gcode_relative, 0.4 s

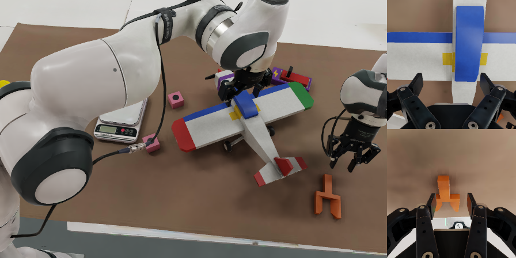R 358 -420 68, -47 8 -88, -14 -99 -1, 50. L 491 -100 177, -1 0 -100, 46 -89 -1, 88. Camera -4 8 856, 49 3 -87, 9 -100 2

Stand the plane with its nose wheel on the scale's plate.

T1 G91 G1 X0.4 Y1.0 Z0.0 A0.0 B0.0 C0.0 S49.6
